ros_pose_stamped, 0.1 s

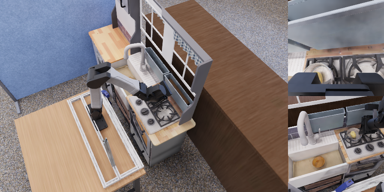R 369 -98 36, 67 16 -72, -1 -97 -23, 26. Camera -66 -733 1209, 27 50 -83, 88 -47 0
pose: {position: {x: 0.3693, y: -0.0982, z: 0.0364}, orientation: {x: -0.927, y: 0.048, z: -0.357, w: 0.103}}
gripper: {position: 0.0262}

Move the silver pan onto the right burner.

pose: {position: {x: 0.3734, y: -0.0943, z: 0.0394}, orientation: {x: -0.926, y: 0.041, z: -0.361, w: 0.104}}
gripper: {position: 0.0000}
